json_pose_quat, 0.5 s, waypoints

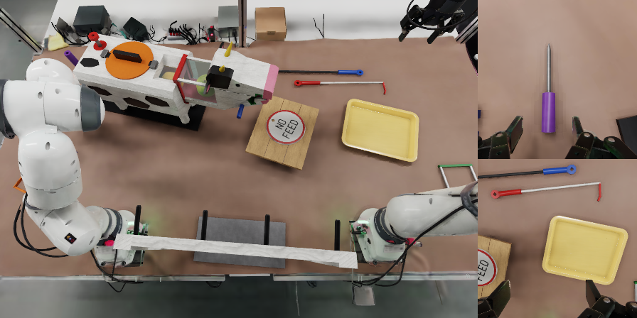R 533 -544 446, -8 5 -100, -7 -100 -4, 84. L 488 808 80, 16 34 -93, 91 -42 0, 58. Camera -85 10 1040, 35 2 -94, 0 -100 -2
{"right": {"position": [0.533, -0.544, 0.446], "rotation": [0.023, -0.998, 0.032, 0.041], "gripper": 0.084}, "left": {"position": [0.488, 0.808, 0.080], "rotation": [0.103, -0.828, -0.526, -0.162], "gripper": 0.058}}

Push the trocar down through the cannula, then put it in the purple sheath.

{"left": {"position": [0.486, 0.822, 0.032], "rotation": [0.100, -0.832, -0.522, -0.161], "gripper": 0.049}}
